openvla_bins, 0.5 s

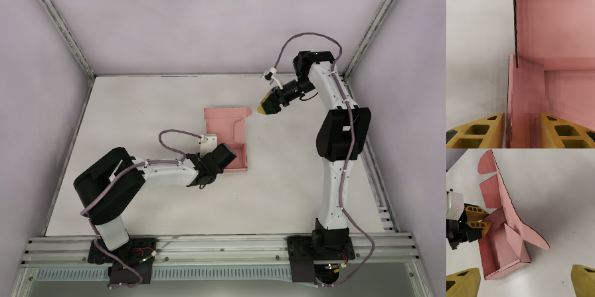R 134 -144 865, -79 38 48, 29 -46 84, 69. L -52 32 911, -2 -24 97, 100 -1 2, 24. Camera 852, 0 -49 -87

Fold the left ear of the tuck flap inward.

128 128 128 128 128 128 190 124 129 129 128 128 128 37
